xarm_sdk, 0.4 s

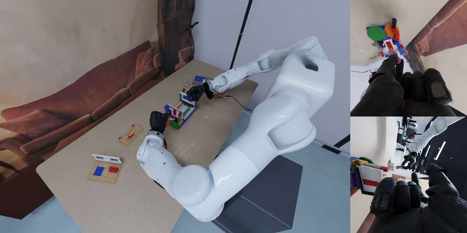R 384 -11 230, -37 82 44, -79 -52 32, 36, tips 4 -127 191, 4 -171 194, -6 -136 119, 4 -135 105, 26 -135 103. L 451 189 187, 5 -67 -74, 52 -61 60, 9, tips 24 143 185, 22 163 182, -2 143 106, 14 142 90, 40 133 86. Camera 75 610 843, 39 -54 -75, -81 -59 0
right.set_servo_cartesian([384.0, -10.6, 230.3, 36.2, 57.0, 155.1])
right.set_gripper_position(339)
right.move_thumb(3.7, -126.9, 191.3)
right.move_index(4.0, -170.6, 194.1)
right.move_middle(-5.7, -135.9, 118.9)
right.move_ring(4.1, -134.5, 105.0)
right.move_little(25.6, -135.4, 102.9)
left.set_servo_cartesian([451.2, 188.5, 187.0, 141.1, 18.5, 25.7])
left.set_gripper_position(76)
left.move_thumb(23.8, 142.6, 185.4)
left.move_index(22.2, 162.8, 182.0)
left.move_middle(-1.5, 142.6, 105.8)
left.move_ring(14.1, 142.3, 89.9)
left.move_little(39.5, 133.2, 86.0)

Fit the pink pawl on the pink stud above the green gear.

right.set_servo_cartesian([383.4, -17.1, 228.2, 28.6, 50.0, 140.4])
right.set_gripper_position(324)
right.move_thumb(3.7, -126.8, 191.3)
left.set_servo_cartesian([429.6, 133.4, 214.9, 130.5, 20.7, 19.2])
left.set_gripper_position(0)
left.move_thumb(23.7, 142.6, 185.5)
left.move_index(22.2, 162.9, 182.1)
left.move_little(39.4, 133.3, 85.9)
